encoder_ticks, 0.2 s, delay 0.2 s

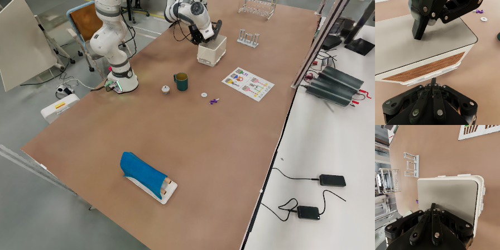R joints 13 19 44 -128 58 168 -3, 347 17 149, -1 61 -79, 0 -79 -61, 0. L joints -97 39 19 -107 -146 207 89, 263 27 53, 47 -16 -87, -34 -94 -1, 0. Camera 861 -1148 858, -32 50 -81, 86 50 -3
2196,2267,2548,590,2711,3956,2012,0,941,2489,2261,829,389,4404,3056,0

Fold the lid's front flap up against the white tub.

2196,2278,2550,591,2718,3968,1997,0,969,2495,2251,846,390,4396,3076,0
